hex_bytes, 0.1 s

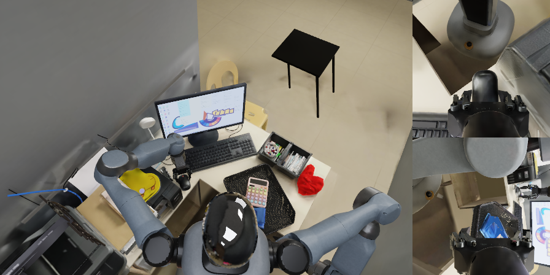R 315 1292 208, -61 54 58, -30 -84 46, 80. L -140 1342 540, 8 97 -25, -95 0 -30, 60. Camera 1400, -1 85 53, 100 1 0

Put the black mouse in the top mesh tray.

8008008008008008003988138067BE800800800920
